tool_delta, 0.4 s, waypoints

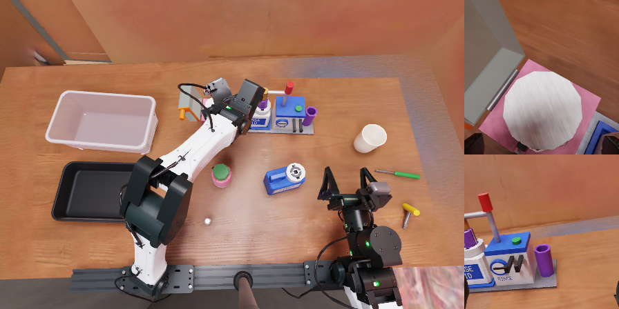R 274 607 180, -4 3 100, 99 16 3, 93. L -50 679 406, -33 70 63, 88 -1 47, 72. Camera 801, -1 94 35, 100 1 0

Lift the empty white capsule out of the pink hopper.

R500500500 L490501529502499500501
